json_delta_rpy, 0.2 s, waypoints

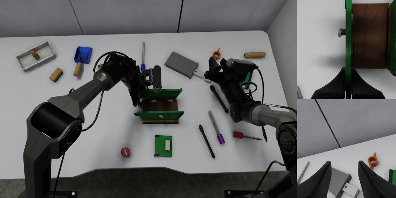R 456 -234 145, 96 17 -25, 8 -94 -34, 40. L 374 26 62, 0 -25 -97, -100 0 0, 6. Camera 9 2 853, 40 0 -92, -1 -100 -1

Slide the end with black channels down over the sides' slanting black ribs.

{"right": {"position": {"x": 3.2, "y": -22.9, "z": -16.0}, "rotation": {"roll": -3.9, "pitch": 1.7, "yaw": -6.4}}, "left": {"position": {"x": -0.2, "y": -0.2, "z": -0.1}, "rotation": {"roll": 0.1, "pitch": 0.0, "yaw": 0.0}, "grip": 0.00}}
